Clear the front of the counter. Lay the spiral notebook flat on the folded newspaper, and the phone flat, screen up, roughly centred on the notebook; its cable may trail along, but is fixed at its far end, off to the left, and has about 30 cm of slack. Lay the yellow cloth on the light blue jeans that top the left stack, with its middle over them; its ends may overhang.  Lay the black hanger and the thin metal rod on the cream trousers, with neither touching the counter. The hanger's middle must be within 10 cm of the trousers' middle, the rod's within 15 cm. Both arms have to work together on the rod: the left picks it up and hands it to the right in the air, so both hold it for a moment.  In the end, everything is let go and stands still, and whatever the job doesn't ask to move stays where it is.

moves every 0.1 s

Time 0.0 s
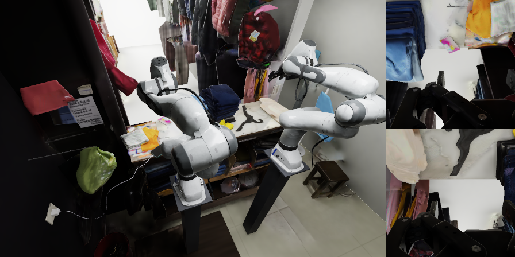C542 R642652546485587546405500469088e674612399 L449653484485587546404499470087e508611345

R500511499493500498500 L504514500493500498500
R499522499486500496500 L507528500486499495500
R498531501479500493500 L511542503479499493500
R498533501477500492500 L512545505477499492500
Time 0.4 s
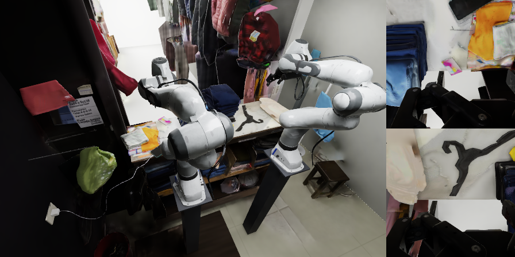C542 R642661545490595530405500469088e672604407 L451664483490595530405499470087e505603353

R499531499479500492500 L512541503479499492500
R499525500482500494500 L509533503483499494500
R499517500487500496500 L507522500488499496500
R499512500491500497500 L506517500491499497500
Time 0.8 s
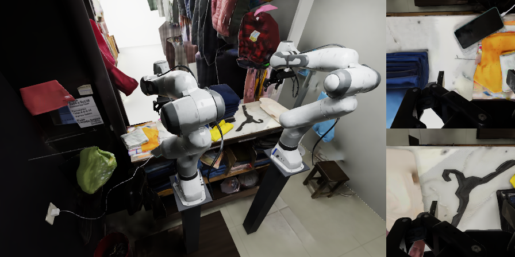C542 R642673545499600503405500469088e668592425 L455680484498600504405499469087e499592370

R500505500496500499500 L503507501496500498500
L501502501
L500498501
hold
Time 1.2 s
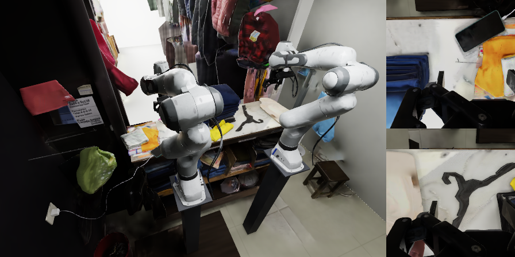C542 R642674545500600500405500469088e667590429 L456682484500600500405500469087e497590374

hold
R495512510500502500466 L497509513499497499500
R490525519500505500466 L493518526497495498500
R483543532500507500469 L487531544495492497500
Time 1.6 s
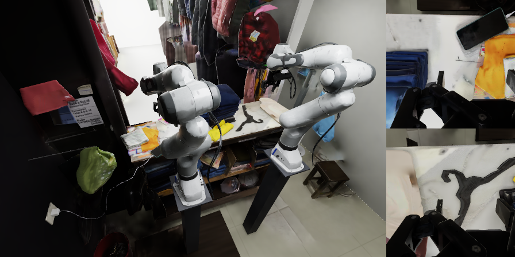C542 R639681550500600500404500473069e665588435 L454687490502600498407501464087e495587384

R481550538500508500480 L484535552495491497500
R480551540500509500490 L484536554495490497500
R480550541500509500500 L485535552495490497500
R479549540500509500500 L484535553495490497500
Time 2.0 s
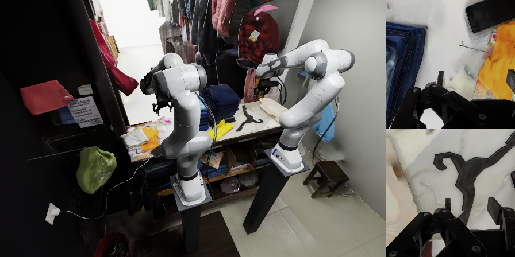C542 R632702565500600499401500486054e657585461 L448702511507599491413502450087e485586416

R480550540500509500500 L484536553495490497500
R480550540500509500500 L484536553495490497500
R480550540501508500500 L485536553495490497500
R483553533500507500500 L485536553494491497500
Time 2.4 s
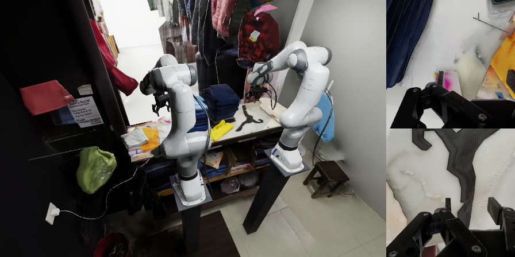C542 R625720579500600500400500497054e650589484 L442715530512598487420501439087e477594441

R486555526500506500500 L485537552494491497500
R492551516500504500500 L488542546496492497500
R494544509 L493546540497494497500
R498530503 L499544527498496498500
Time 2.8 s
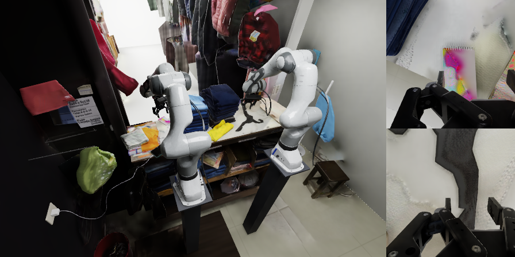C542 R621743586501600499400501503054e644599502 L438735549518597482428500431087e470614463

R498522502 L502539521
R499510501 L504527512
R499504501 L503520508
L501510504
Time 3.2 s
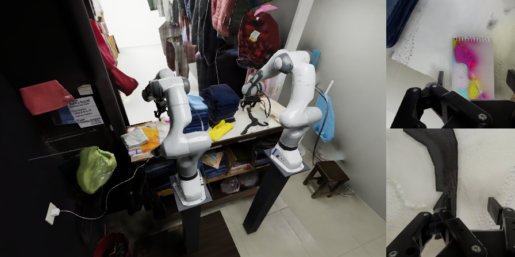C542 R621747587501600500400501503054e643601505 L439746554518597481429500430087e468623469

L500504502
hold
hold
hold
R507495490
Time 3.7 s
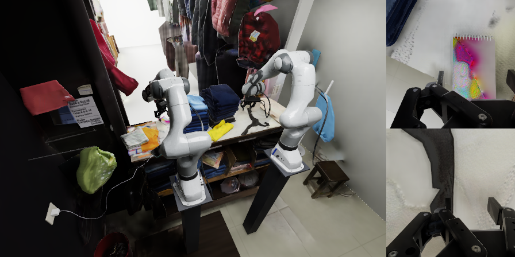C542 R621747587500600500400500503054e643601505 L439746554518597481429500430087e468624470

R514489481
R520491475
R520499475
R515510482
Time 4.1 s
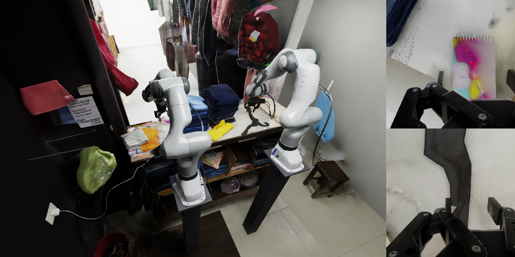C542 R628745577500600499400500503054e646596499 L439746554518597481429500430087e468624470

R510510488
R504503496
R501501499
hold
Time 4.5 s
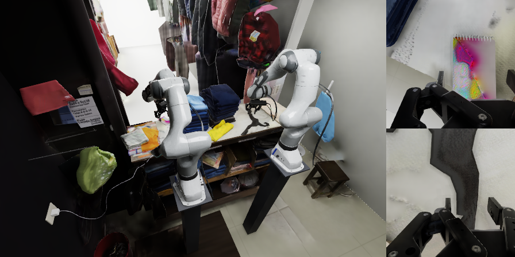C542 R630747575500600499400500503054e646596499 L439747554518597481429500430087e468624470

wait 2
R501502500 L500502500
R501505500 L500504500
R501507500 L500506499
R500507500 L499506499
R500506500 L499505499500499500500
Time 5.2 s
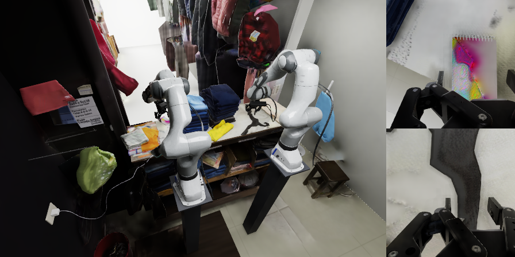C542 R630749575500600499400500503054e646597501 L439749554518597481429500430087e468625470

R500506500 L500505499
R500506501 L500504500
R500504501 L500503500
R500503501 L500502500
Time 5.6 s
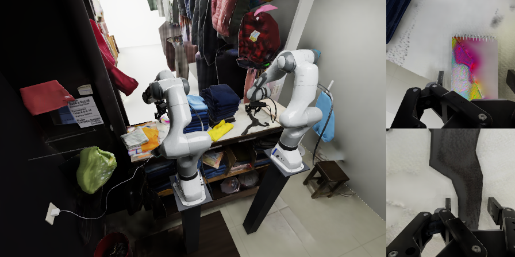C542 R630751575500600499400500503054e646598502 L439750553518597481429500429087e467625470

R500503500 L500502500
R500503501 L500503500
R500503501 L500503501
R500503501 L500502501
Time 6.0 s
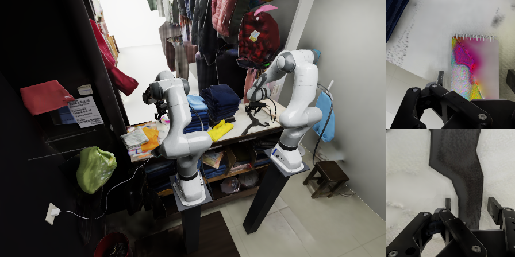C542 R630752575500600499400500503054e646599503 L439751553518597481430500429087e467626471

R500504500 L500502501
R500503500 L500502500
R500503501 L500503500
R500504501 L500503501
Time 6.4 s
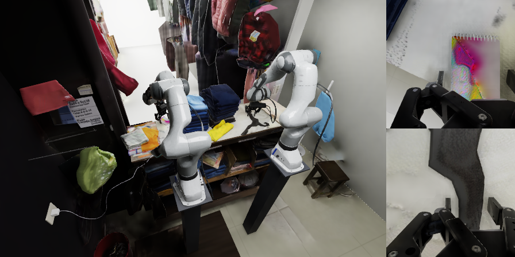C542 R630753575500600499400500503054e645599503 L439752553518597481430500429087e467626471

R500505501 L500503501
R500500500 L500500500
L500500500
hold
hold
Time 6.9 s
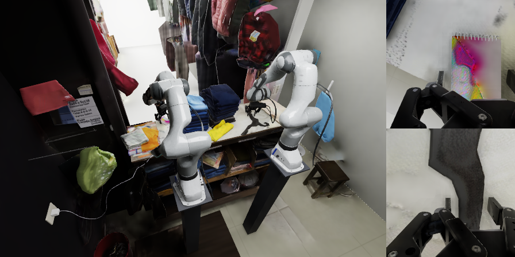C542 R630753575500600500400500503054e645599503 L439753553518597481430500429087e467627471

R500499500500500500482 L500500500500500500460
R500499500500500500482 L500500500500500500460
R500499500500500500460 L500500500500500500460
R500501499500500500460 L499502498499500500460
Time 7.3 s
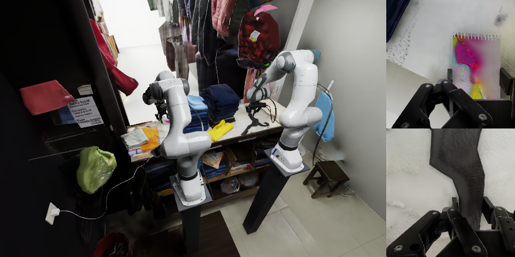C542 R631752575500600500400500503037e646599503 L439752554519597482430500429065e467626471

R499501499500500500463 L499504497499500500460
R499501499500500500464 L499504497499500500460
R499501499500500500464 L499504497499500500460
L499504497
L499504497
L499504498
L499504498
L499504498
R500485499 L496488501
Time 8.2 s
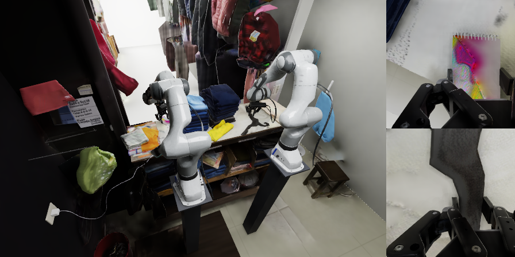C542 R631752575500600500400500503036e646598502 L439752554519596482430500429065e467625470

R500470499 L493471504
R510452509500495500490 L483450500500507500490
R520448517500490500490 L478441493501513500490
R537468532499483500490 L472460479502521500490
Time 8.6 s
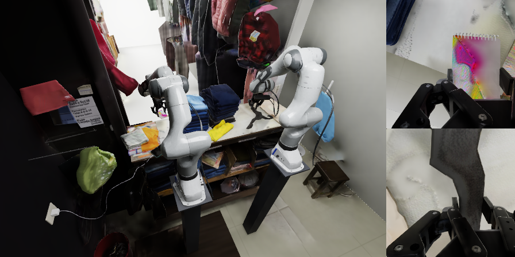C542 R636734580500600500400500492036e650593494 L432733553517597481420502440065e466619466

R544487540499478499490 L472480469502528499490
R547502546500477499490 L474498463502530499490
R545502546500477500490 L474499465504529499490
R544499544499477500490 L475498464504529499490
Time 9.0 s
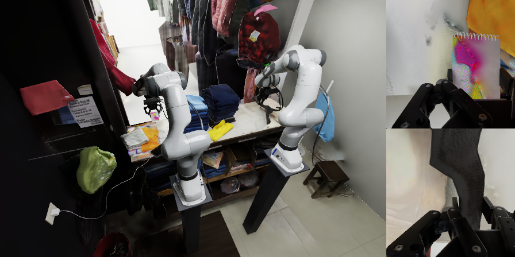C542 R655734597501600500409501459036e655598503 L420730539510597479402505479065e464611458

R545499545499477501490 L475499463504530499490
R539508540500480501490 L475500464503530499490
R534514534500483501490 L475500464503529499490
R516523518500491500490 L475499464503529499490
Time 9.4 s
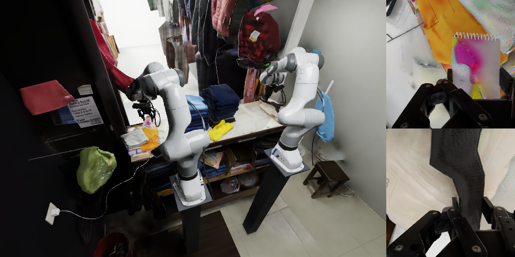C542 R670737611500600500422500437036e661605513 L411730526504598480402507518065e463605451

R504527508 L475499464504530499490
R497522501 L475499464504530499490
R500514502 L475500464504529499490
R503503501 L475500465504529499490
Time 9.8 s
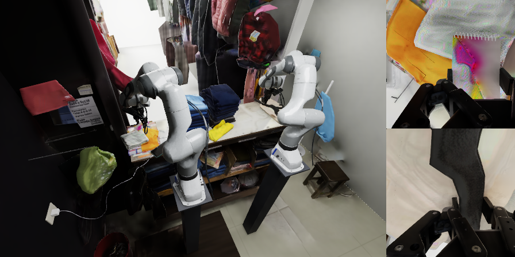C542 R670747612500600500423500436036e662611518 L398730510498599486423507563065e461599441

R502500501 L476500465504530499490
R502500501500500499522 L478506467503527499490
R502500501500500499522 L479513470503525499490
R501500501500500500522 L488526484502514500490
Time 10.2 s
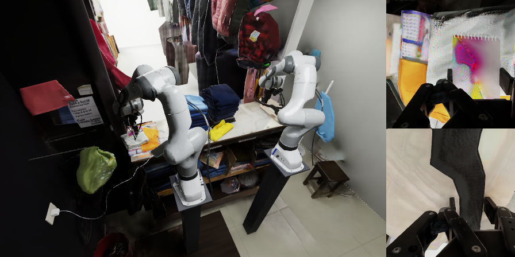C542 R670747612500600500424500436043e662611518 L390732498495600491450505586065e459597435

R501500501500500500515 L495533496501504500490
R500499501500500500505 L502528504
L500518503
L498504499
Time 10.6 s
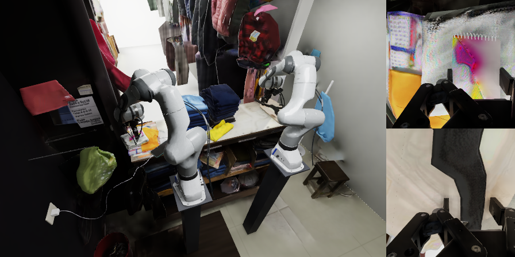C542 R671747613500600500423500436058e662611518 L389743497495600493453504588065e454601438

hold
L499501499500500501522
L499501499500500501522
L500501500500500500522
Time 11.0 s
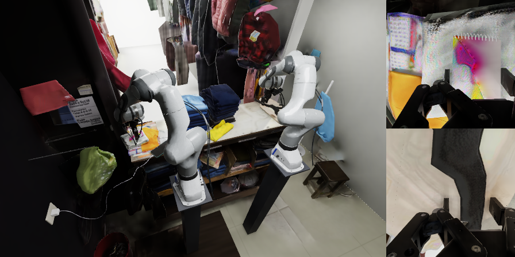C542 R671747613500600499423500436058e662611518 L389743497495600493453504588077e454602438

L500500500499500500515
L500500500499500500506
hold
hold
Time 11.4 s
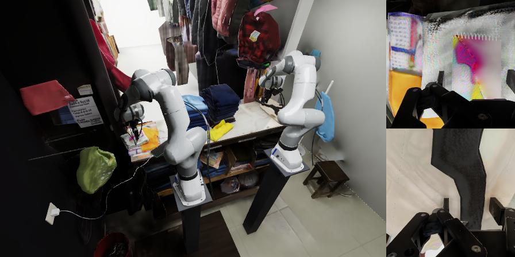C542 R671747613500600499423500436058e661610517 L389743497495600492453505588087e455601438

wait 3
R500482499 L502482500
R499465498500499500500 L503465499
R488453480500494500514 L526457491501496499500
R478456464500489500514 L547464482502492498500
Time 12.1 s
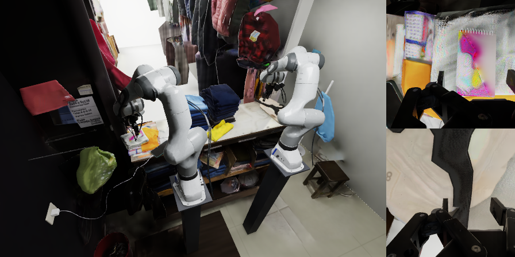C542 R668732609500600499427500431065e660603509 L395731495495600492450504586087e462595432

R468477448500485500512 L564485477503491498500
R466490443501484500500 L565494476504491499500
R465501441501483500500 L566501476504490499500
R464499442501483499500 L566500476504490499500
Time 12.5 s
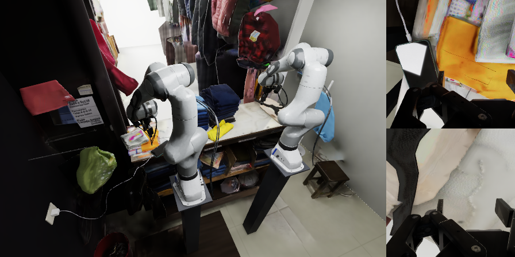C542 R653728585500600499446499416073e657592491 L421728486498600496438502578087e477587419

R464496442501483500500 L565498477503490499500
R464496443501483500500 L563498477503490499500
R465498442501483500500 L549511482502492499500
R464497442500483500500 L536522487502495499500
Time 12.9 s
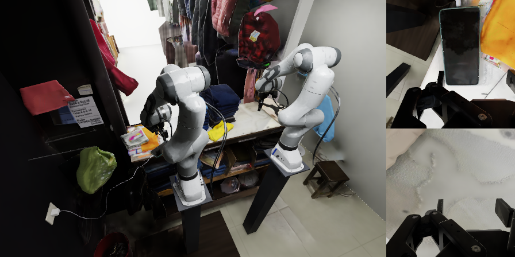C542 R638726562501600499469500405073e654586473 L443730477500600499429501570087e489584408

R461497444501482501500 L515527495
R460497445502481501500 L505524499
R455498450503480501500 L499512501
R451499453504479501500 L500504500
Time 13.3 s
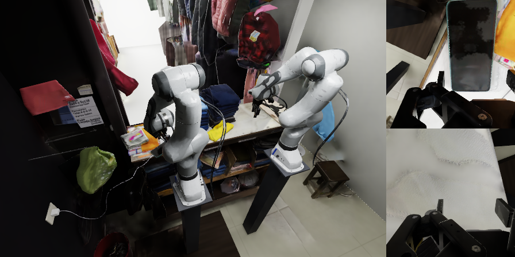C542 R620725540500600502498502400073e653584456 L446738477501600500428500569087e485585414

R445500461506478501500
R443502465507477502500 L500498499
R440502471508476503500
R438503475508476503500
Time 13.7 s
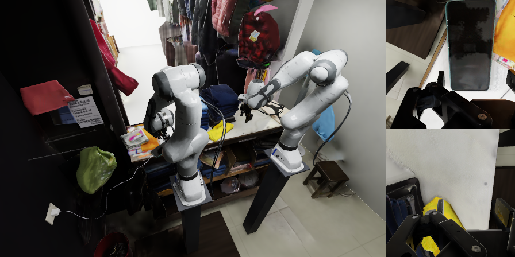C542 R595725525494599511533513406073e652585451 L446738477500600500428500569087e485585414

R438507479508478503500
R438510482508479502500
R449518492506486501500
R458524499503493501500
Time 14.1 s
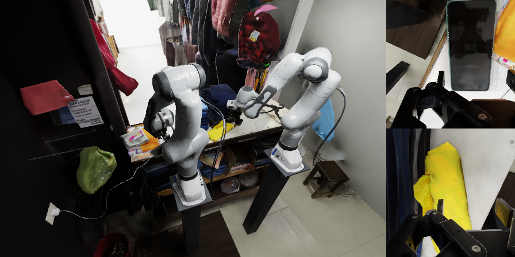C542 R572730519488598518555522419073e644585461 L446738477500600500428500569087e485585414

R473523505501497501500
R479518504
R489509501
R495502501
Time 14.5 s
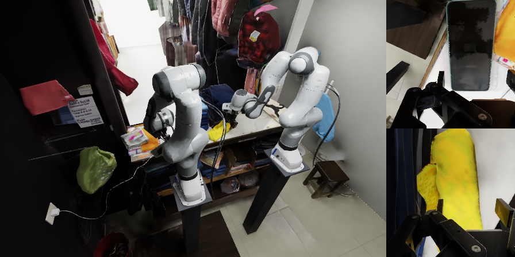C542 R566737520487597518556522420073e640588477 L446738477500600500428500569087e485585414

R499498500
hold
hold
hold
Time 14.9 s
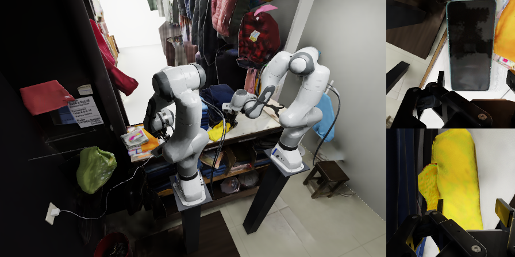C542 R566736520487597519556523420073e639589478 L446738477500600500428500569087e485585415

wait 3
R501512503500502500495 L500511500
R501523506501504501495 L499522500
R500529509501504501500 L498529502
R498525510501504501500 L498526503
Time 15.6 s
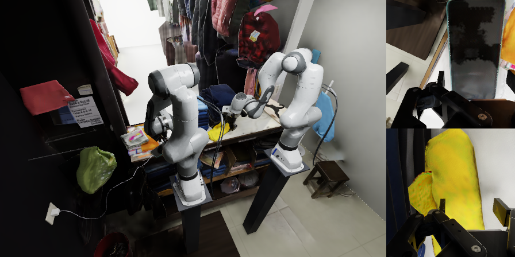C542 R567744522487597519553523418068e637592487 L446745476501600500428501569087e480587421

R497515506 L498517503
R498512503 L498514501
R498511504 L498514501
R498511504 L499514501
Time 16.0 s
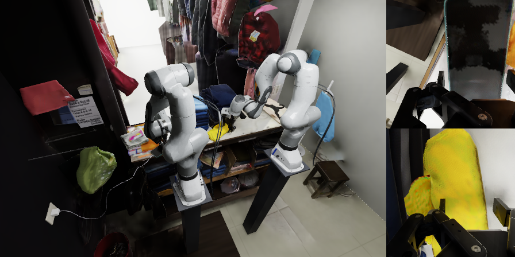C542 R566749523488597521551524417068e634595492 L446751476501600500428501569087e474589427

R498508502 L499509502
R499503501 L499503502
R500501501500500500460 L498500501500500501460
R501500501500500500460 L499500500500500500460
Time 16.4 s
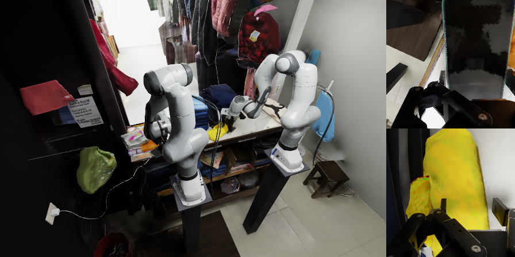C542 R565750524487597521551525417060e633597494 L446753477500600500428500569081e473590429

R501499500500500500460 L500500500500500500460
R503499498500500499460 L500500500500500500460
R502499499500500499460 L500500500500501500460
R502499499500500499467 L499500500500500500460
